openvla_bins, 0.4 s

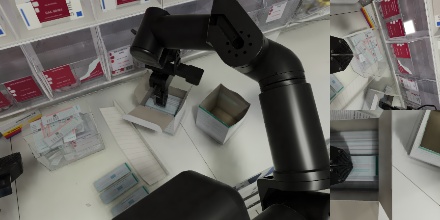R -11 -23 894, -2 61 79, -39 73 -57, 0. L -301 103 494, -2 -26 96, 100 0 2, 0. Camera 796, 1 -61 -79

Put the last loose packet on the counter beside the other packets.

129 126 130 128 128 128 0 128 128 128 128 128 128 0
